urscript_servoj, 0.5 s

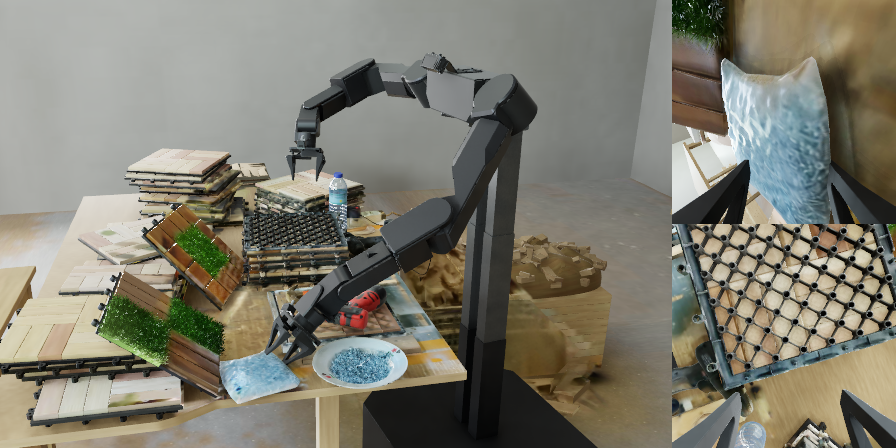R joints -54 80 75 -96 -63 42 39, 342 -378 249, 19 37 -91, 88 -47 0, 72. L joints 46 -23 -64 34 -19 -13 -14, 627 304 36, 72 7 -69, -69 -6 -72, 53. Camera 984 1687 878, -32 -88 -34, -94 34 0
servoj([-0.9405, 1.3998, 1.3038, -1.6815, -1.1034, 0.7340, 0.6744]) # right
rq_move(71) # right
servoj([0.8031, -0.3986, -1.1121, 0.6009, -0.3266, -0.2333, -0.2368]) # left
rq_move(120) # left

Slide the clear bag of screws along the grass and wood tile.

rq_move(70) # right
servoj([0.8274, -0.3642, -1.1188, 0.5619, -0.3395, -0.2190, -0.2243]) # left
rq_move(121) # left
